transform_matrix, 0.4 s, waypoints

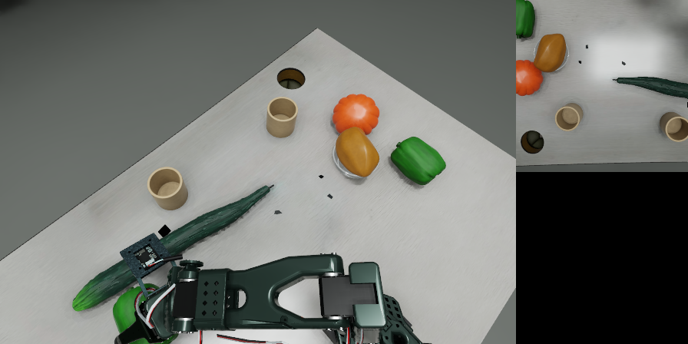R 174 211 73, 22 27 -94, -7 -95 -29, 66. Camera 74 139 553, 34 -30 -89, -64 -77 2
matrix: 0.972 -0.072 0.223 0.174 -0.133 -0.953 0.272 0.211 0.193 -0.294 -0.936 0.073; gripper: 0.066

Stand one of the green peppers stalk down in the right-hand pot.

matrix: 0.827 -0.371 0.422 0.242 -0.519 -0.793 0.320 0.177 0.216 -0.484 -0.848 0.083; gripper: 0.062
